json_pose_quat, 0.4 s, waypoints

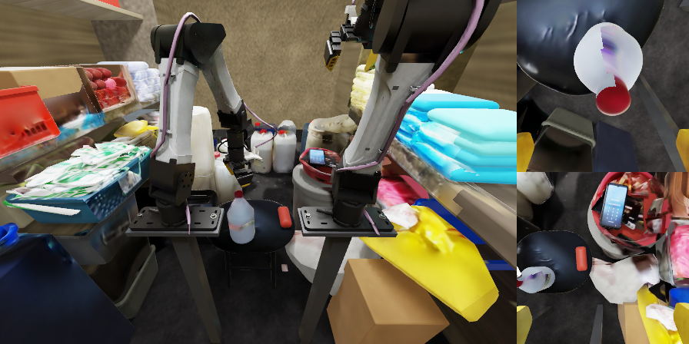R 275 -247 1086, 51 0 -86, -2 -100 -1, 94. L 276 87 711, 0 1 -100, -87 -49 0, 94. Camera -320 2 1114, 85 1 -53, 1 -100 0
{"right": {"position": [0.275, -0.247, 1.086], "rotation": [0.003, -0.965, 0.010, -0.262], "gripper": 0.094}, "left": {"position": [0.276, 0.087, 0.711], "rotation": [0.001, -0.864, 0.504, 0.003], "gripper": 0.094}}

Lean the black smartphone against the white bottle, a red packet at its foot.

{"left": {"position": [0.266, 0.085, 0.646], "rotation": [0.001, -0.864, 0.503, 0.002]}}
